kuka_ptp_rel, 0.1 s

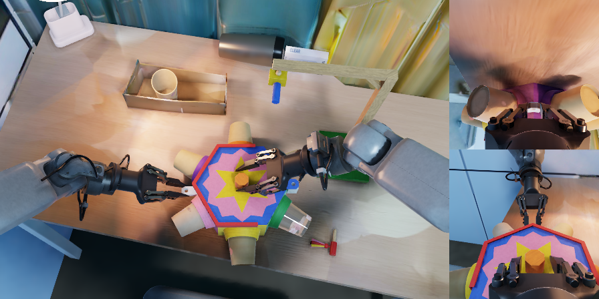R joints 18 56 -90 69 61 14 -49, 480 17 122, -15 78 -61, 98 20 0, 49. L joints 12 -37 63 -68 132 25 -44, 453 144 52, 15 -85 -50, 98 18 0, 22. Camera 120 -13 1089, 40 7 -91, 18 -98 0

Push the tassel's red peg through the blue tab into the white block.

R: PTP_REL {A1 2.58, A2 -2.47, A3 -0.17, A4 3.03, A5 -0.64, A6 -1.18, A7 -0.81}
R: GRIP(50.0)
L: PTP_REL {A1 0.03, A2 0.12, A3 -0.04, A4 0.07, A5 -0.05, A6 0.08, A7 0.08}
L: GRIP(0.0)
